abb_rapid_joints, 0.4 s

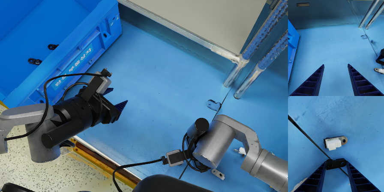R joints -59 -38 75 -99 -60 73 -141, 286 -74 14, -8 12 -99, 81 59 0, 47. L joints -1 78 -28 -140 19 38 33, 350 190 178, 67 -38 -64, -39 -91 13, 56. Camera 121 34 1132, 25 9 -96, 32 -95 0
T_ROB_R: MoveAbsJ [-58.9,-38.2,74.8,-99.2,-59.6,73.2,-140.7], vmax, fine, tool0;
T_ROB_R: g_MoveTo 47.0;
T_ROB_L: MoveAbsJ [-0.8,77.9,-28.0,-140.3,18.5,38.4,32.6], vmax, fine, tool0;
T_ROB_L: g_MoveTo 56.2;

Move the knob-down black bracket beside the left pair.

T_ROB_R: MoveAbsJ [-59.2,-38.2,75.2,-99.2,-59.8,72.8,-140.5], vmax, fine, tool0;
T_ROB_R: g_MoveTo 8.1;
T_ROB_L: MoveAbsJ [-0.6,77.8,-28.0,-140.5,18.4,38.6,32.6], vmax, fine, tool0;
T_ROB_L: g_MoveTo 56.4;
